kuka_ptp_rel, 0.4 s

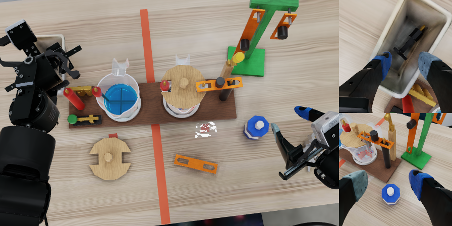R joints -43 43 21 103 35 30 0, 244 -249 190, 82 40 -41, 44 -90 1, 48. L joints -52 -11 36 26 -46 29 37, 463 208 91, 48 21 -85, 40 -91 0, 32. Camera 132 -15 817, 24 -4 -97, -15 -99 0

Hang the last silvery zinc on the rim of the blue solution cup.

R: PTP_REL {A1 3.04, A2 18.65, A3 -6.87, A4 -12.60, A5 -10.40, A6 7.70, A7 14.79}
R: GRIP(42.6)
L: PTP_REL {A1 10.41, A2 -12.28, A3 1.61, A4 33.60, A5 1.55, A6 10.20, A7 11.31}
L: GRIP(33.4)
